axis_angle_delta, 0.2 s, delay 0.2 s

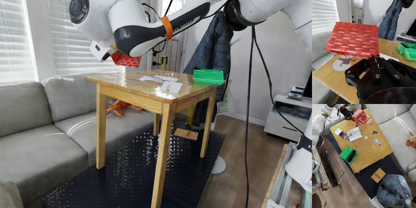R 665 229 117, 44 -85 -30, -87 -49 10, 11. Camera 79 701 146, 64 -70 -32, -72 -69 7

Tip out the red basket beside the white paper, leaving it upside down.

position: 2.8 -1.9 -4.3; rotation: -0.16 -0.13 0.98 14.0; gripper: 0.0
